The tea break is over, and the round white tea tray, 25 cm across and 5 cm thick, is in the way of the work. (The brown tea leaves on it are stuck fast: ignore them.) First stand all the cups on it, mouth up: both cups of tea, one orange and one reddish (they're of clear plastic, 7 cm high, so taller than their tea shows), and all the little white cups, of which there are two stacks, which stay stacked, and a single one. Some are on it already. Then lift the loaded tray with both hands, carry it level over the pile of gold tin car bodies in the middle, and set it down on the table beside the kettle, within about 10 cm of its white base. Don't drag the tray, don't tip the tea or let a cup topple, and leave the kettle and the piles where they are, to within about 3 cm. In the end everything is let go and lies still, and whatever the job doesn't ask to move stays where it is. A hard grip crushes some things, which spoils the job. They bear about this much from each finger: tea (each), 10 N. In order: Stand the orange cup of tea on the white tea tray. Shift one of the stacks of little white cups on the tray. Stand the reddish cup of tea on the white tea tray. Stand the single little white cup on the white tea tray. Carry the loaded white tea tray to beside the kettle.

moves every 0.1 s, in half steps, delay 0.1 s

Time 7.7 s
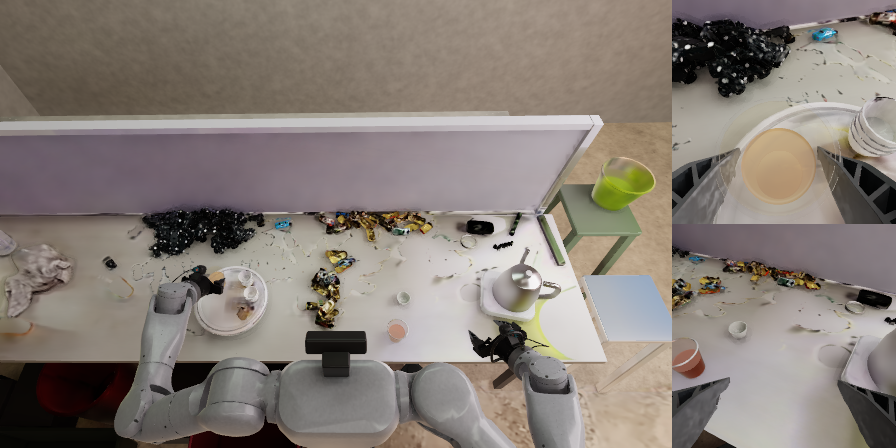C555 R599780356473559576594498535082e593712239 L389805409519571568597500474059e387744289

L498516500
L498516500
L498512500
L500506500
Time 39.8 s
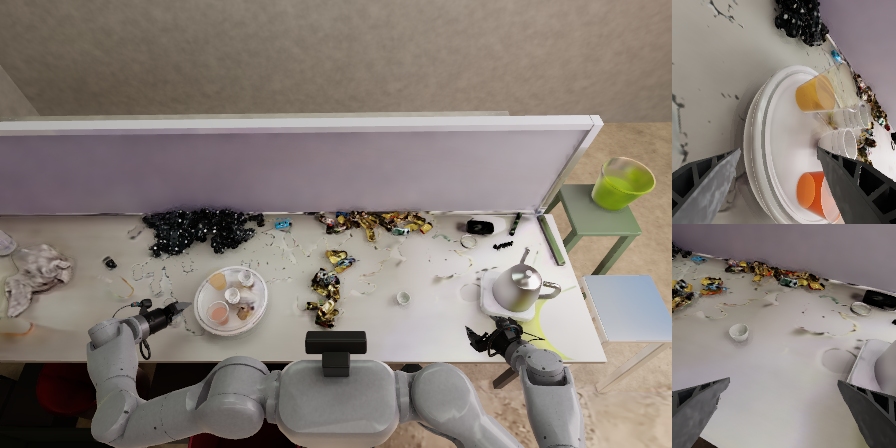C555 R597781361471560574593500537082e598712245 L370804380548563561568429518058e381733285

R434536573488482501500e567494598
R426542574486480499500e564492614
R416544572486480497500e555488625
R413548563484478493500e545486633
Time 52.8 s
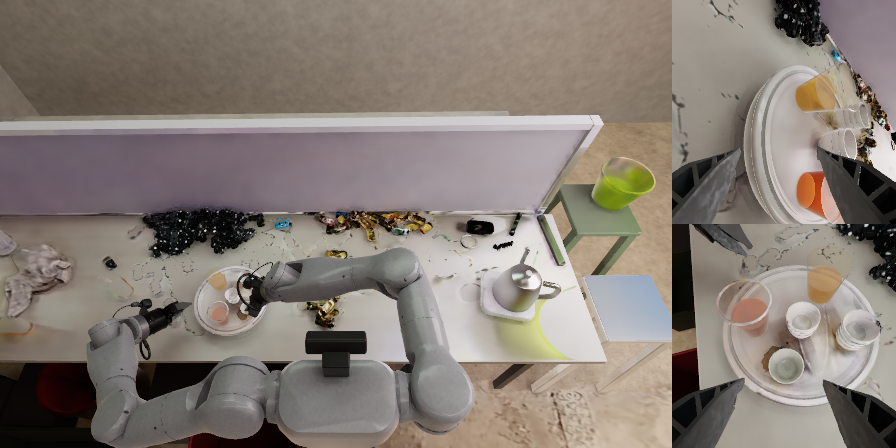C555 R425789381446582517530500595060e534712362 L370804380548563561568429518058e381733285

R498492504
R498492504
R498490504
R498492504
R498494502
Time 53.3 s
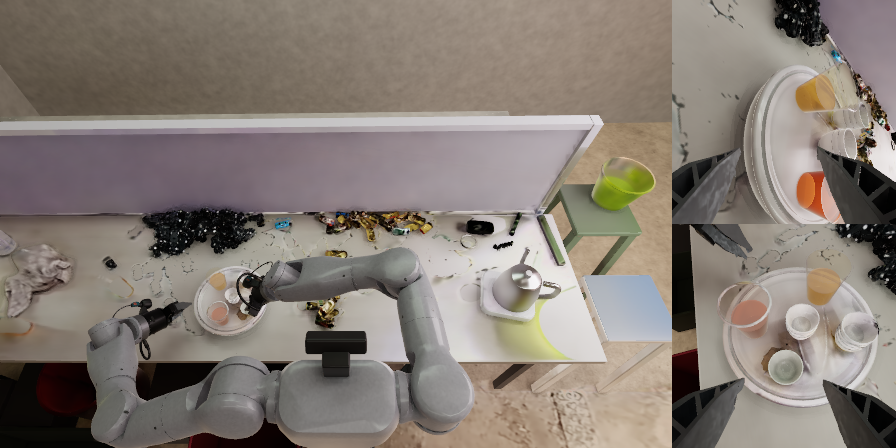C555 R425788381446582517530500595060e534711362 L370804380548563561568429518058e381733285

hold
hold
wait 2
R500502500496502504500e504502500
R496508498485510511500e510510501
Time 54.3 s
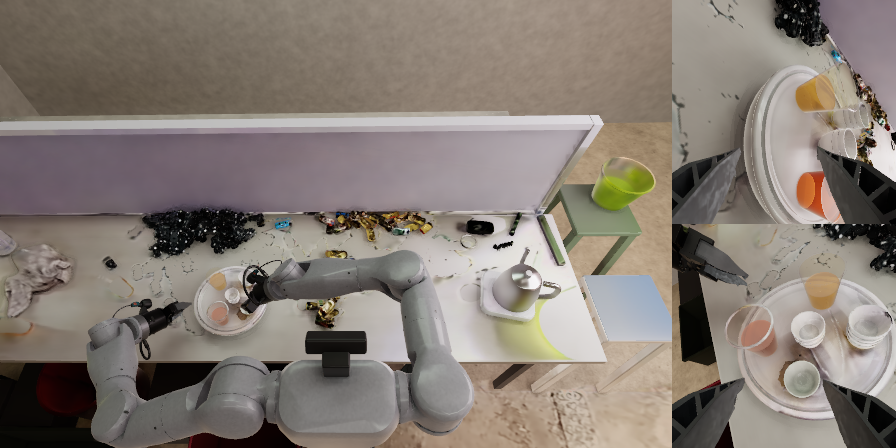C555 R422789381434574511546528585060e538716362 L370804380548563561568429518058e381733285

R528548544454560530500e537550490
R541556552457562526500e537548488
R553564553461560520500e535544488
R555562551469554514500e529538488
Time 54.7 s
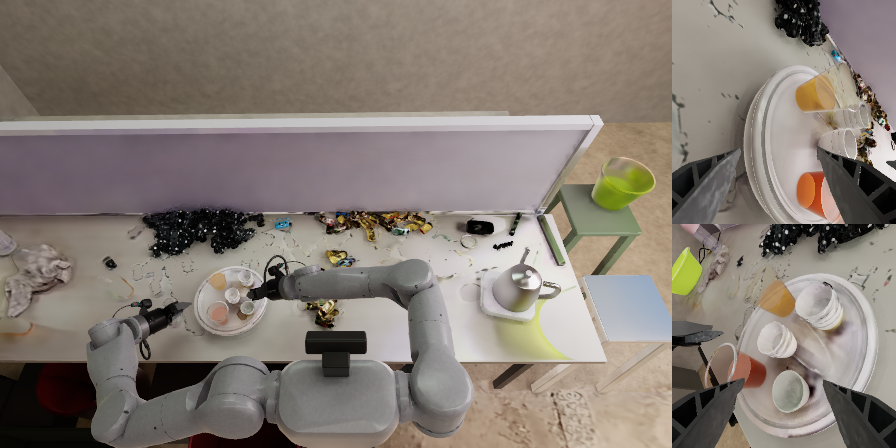C555 R427796391425563520564562545060e545724360 L370804380548563561568429518058e381733285

R550556537476540509500e523530489
R535540518486524503500e514520493
R518522507494510500500e506510496
R506512496
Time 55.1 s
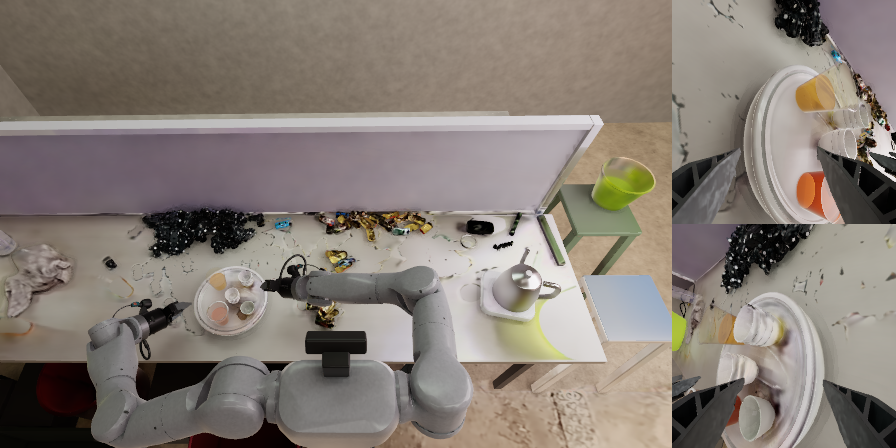C555 R435804398427562530568571519060e549729358 L370804380548563561568429518058e381733285

R504508496
R502506496
R502506496
R502506496
R502506496
R502504498
hold
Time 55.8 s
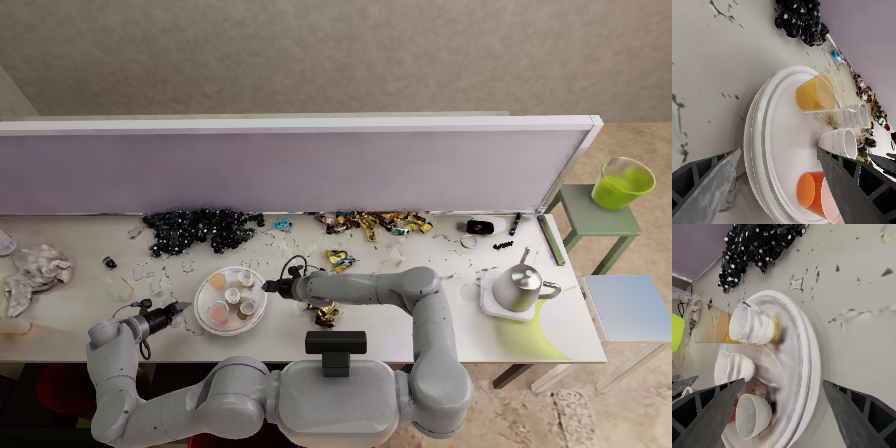C555 R435805398427562529568571518060e549730358 L370804380548563561568429518058e381733285

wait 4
R496512502 L502512502
R492522504 L504522506
R488530499 L506528506
R486528497 L508528508
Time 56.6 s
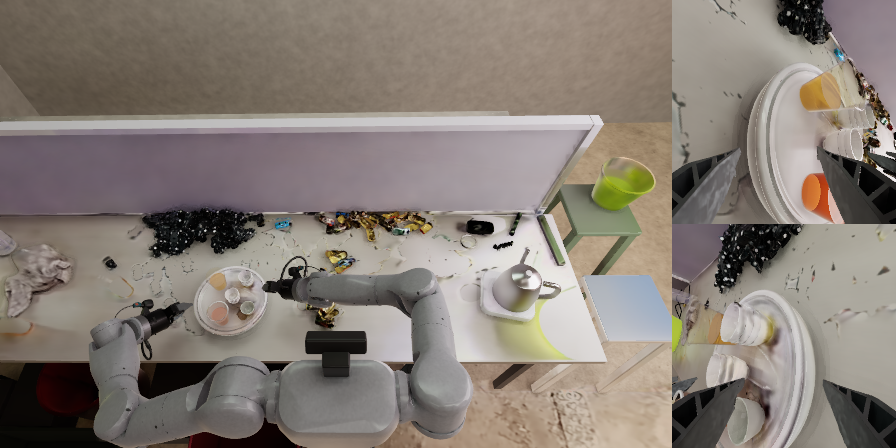C555 R435808398428562530568571517060e547731358 L371807381548563561569430518058e382734286

R490520497 L506518506
R488518499 L506516508e497498514
R484520503 L507520512e499500518
R482524501 L507526510
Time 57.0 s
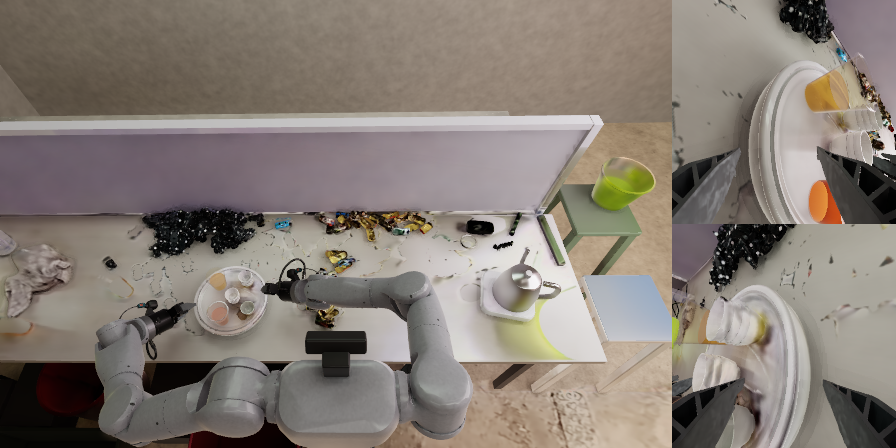C555 R433812399428562530568571517060e544734356 L372811383548562562568429518058e383736289

R482524501 L509524513
R482524501 L509522513
R484520501 L509520513
R482516501 L509516513
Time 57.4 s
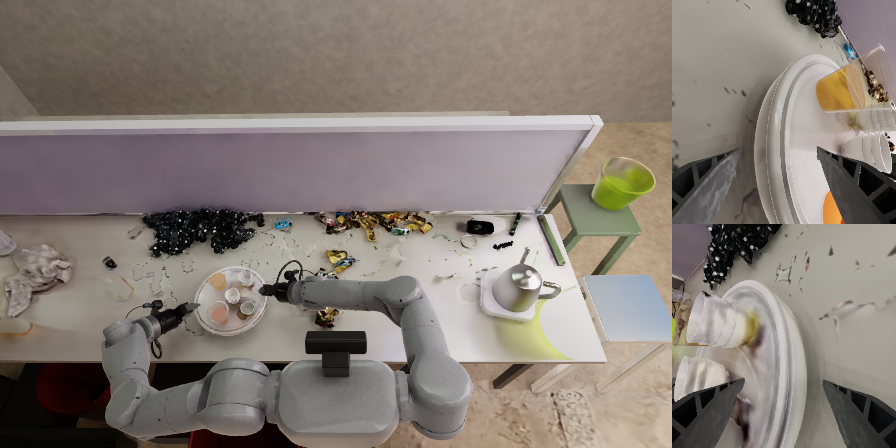C555 R430817400428562530568571517060e539737355 L374816385548563561569430518058e384739292

R482512503 L511512513
R482510501 L509510513
R488508499 L506508508
R494504498500498500460 L502506504500500500460
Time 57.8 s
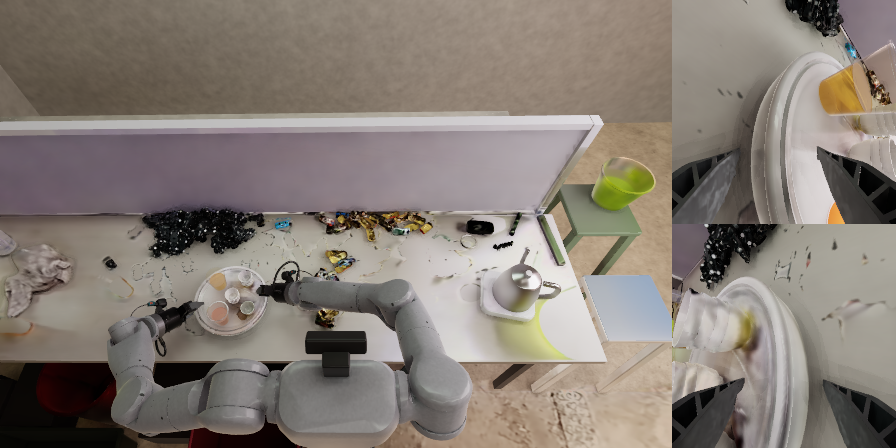C555 R427819401428563530568571517060e535738354 L375818387548563561568429518058e385741294

R496500498500498500460 L500502500500500500460e496492504
R498500500502500500460 L502500500500500500460e496492502
R496498498502500500465 L504498500500502500467
R496498498500500500465 L504498502500500500467
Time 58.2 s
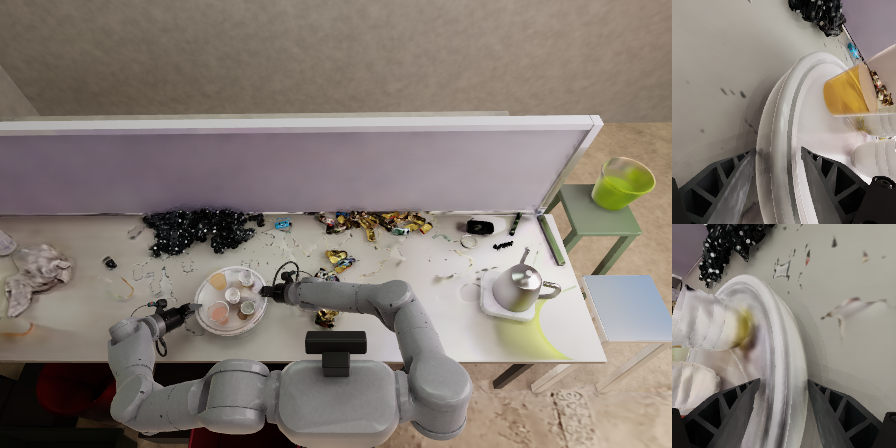C555 R427820401428563530569571518036e534739353 L375819387548563561569430519034e385740294

R496498498500500500465 L504498502502500498467
R496490498 L504492502
R496484498 L504484502
R496472500 L504474504
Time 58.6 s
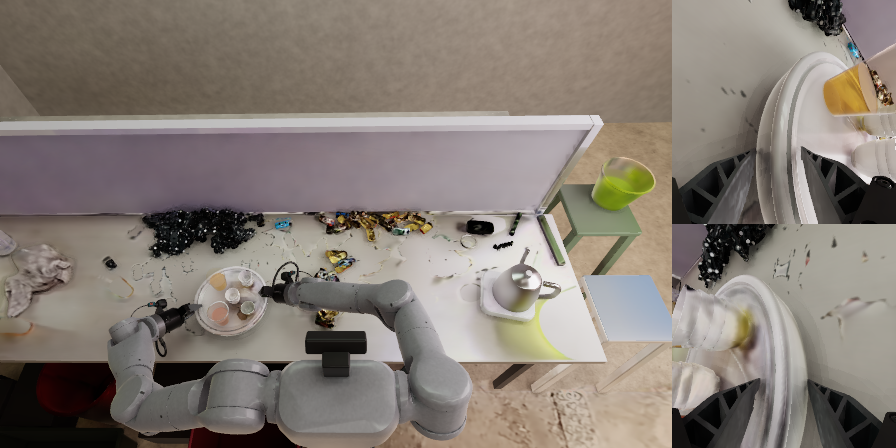C555 R427820401428563530569570518036e534738354 L375819387548563561569430519034e385740294

R496464502 L502464506
R494470502 L502470506
R494474502 L502474504
R494472500 L502472504
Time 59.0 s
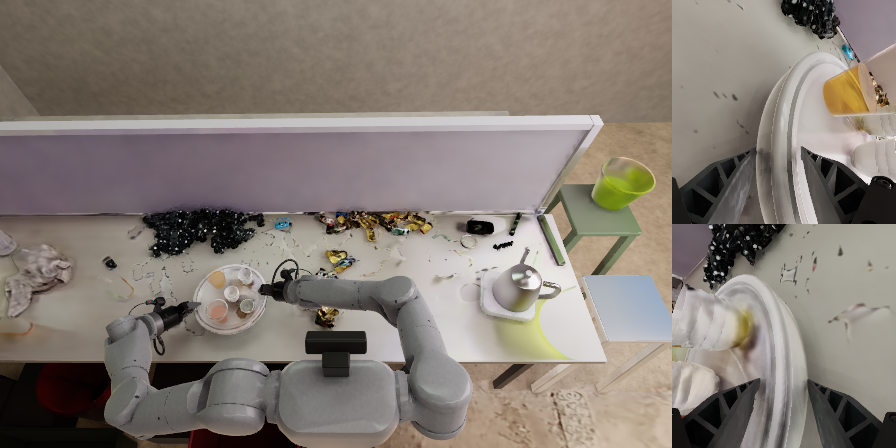C555 R428816401429563530569570518036e536736355 L375815387548563561569430519033e383737292

R494476502 L502476506e488476497
R494484502 L502486506e492482502
R494492500 L502494502
R494492500 L504494504
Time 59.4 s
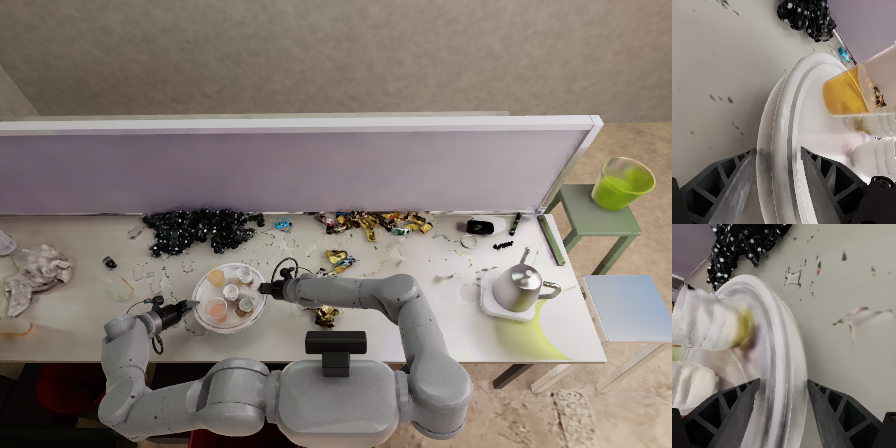C555 R428813401429563530569570518035e537735356 L375812387548563561568430519033e382734291

R494492500 L504494504
R494492500 L502494504
R494492500 L502496504
R496492500 L504496504
R496494500 L504498500
R496496498
